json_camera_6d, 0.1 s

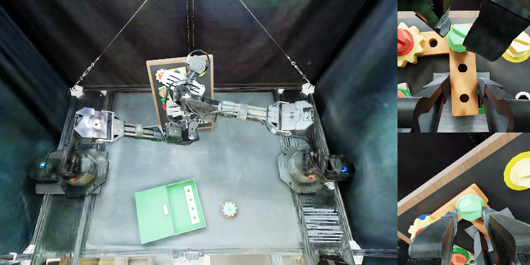R -67 -217 853, -12 -60 79, 86 33 39, 26. L -61 -186 896, -12 -92 37, 99 -11 7, 31. Camera 962, 0 -44 -90
{"right": {"position": [-0.067, -0.217, 0.853], "rotation": [0.496, -0.727, -0.475, 0.860, 0.333, 0.387], "gripper": 0.026}, "left": {"position": [-0.061, -0.186, 0.896], "rotation": [0.023, -0.371, -0.928, 0.992, -0.105, 0.067], "gripper": 0.031}}

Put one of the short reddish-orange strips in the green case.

{"right": {"position": [-0.067, -0.222, 0.860], "rotation": [0.490, -0.725, -0.484, 0.864, 0.333, 0.376], "gripper": 0.000}, "left": {"position": [-0.060, -0.186, 0.898], "rotation": [0.023, -0.371, -0.928, 0.992, -0.105, 0.066], "gripper": 0.000}}
